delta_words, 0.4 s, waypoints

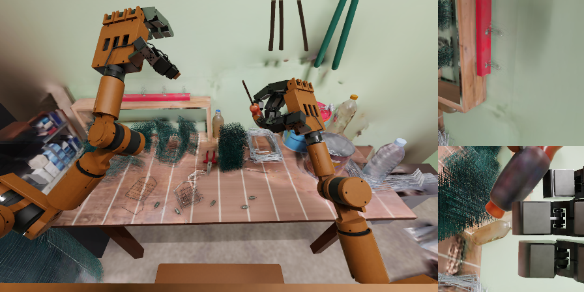R 134 326 501, -68 69 23, -35 -3 -94, 15, tips -139 -55 127, -139 -97 121, -86 -98 113, -67 -126 103. L -164 189 579, 38 83 41, -60 -12 79, 115, tips -130 41 142, -208 171 110, -183 201 106, -153 224 96. Base. Head 0 43. Camera 627, 0 68 73, 100 0 0

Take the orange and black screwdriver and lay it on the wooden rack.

R left 1 up 75 away 15 tipnear 1 cw 4 tipleft 24 close 2t500500500i500500501m500500500r500500500 L down 1 tipaway 0 close 1t501500500i500500500m500500499r500500500 B500500501 E500499
